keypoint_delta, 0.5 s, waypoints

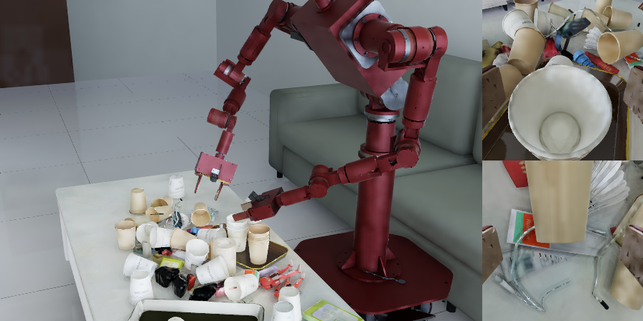R -130 851 1970, -34 88 -33, -92 -39 -8, 74. L 0 813 1725, -85 42 31, 33 -2 94, 73. Camera 955, 0 34 94, 100 0 0

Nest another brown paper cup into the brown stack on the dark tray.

R502500499502500498501501499 L511479497501500504498500496
